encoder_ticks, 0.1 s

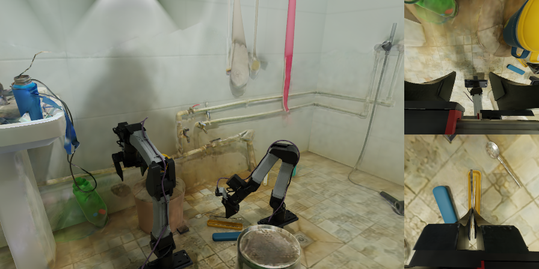R joints 43 80 18 11 -5 -7, 189 -120 75, 40 49 -78, 78 -63 0, 4. L joints 11 86 110 -88 5 10, 274 353 402, 46 -1 -89, 0 -100 1, 87. Camera -817 584 958, 83 -45 -32, -48 -88 0
2536,2962,2252,2178,1989,1972,4,2172,3024,3300,1051,2111,2156,87

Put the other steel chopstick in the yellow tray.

2535,2988,2250,2210,1991,1973,0,2172,3024,3300,1051,2111,2156,87
